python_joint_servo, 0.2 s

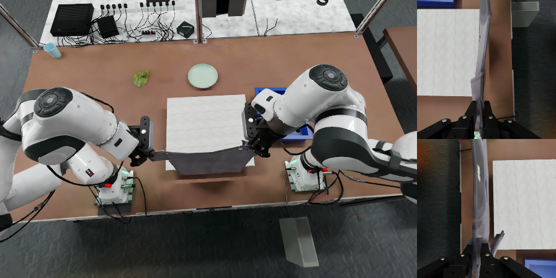R joints 38 -52 33 -120 31 88 -21, -49 -131 523, 0 26 -97, 100 -1 0, 12. L joints -49 -64 -24 -131 -28 86 22, -46 212 511, 0 -28 -96, -100 0 0, 13. Camera -286 29 1193, 38 -2 -93, -7 -100 0
right.servo_j([0.659, -0.899, 0.567, -2.098, 0.544, 1.543, -0.375])
right.gripper.move(0.012)
left.servo_j([-0.849, -1.115, -0.417, -2.286, -0.482, 1.500, 0.387])
left.gripper.move(0.013)

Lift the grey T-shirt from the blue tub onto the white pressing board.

right.servo_j([0.664, -0.907, 0.561, -2.107, 0.546, 1.546, -0.381])
right.gripper.move(0.000)
left.servo_j([-0.849, -1.112, -0.416, -2.284, -0.480, 1.499, 0.393])
left.gripper.move(0.000)
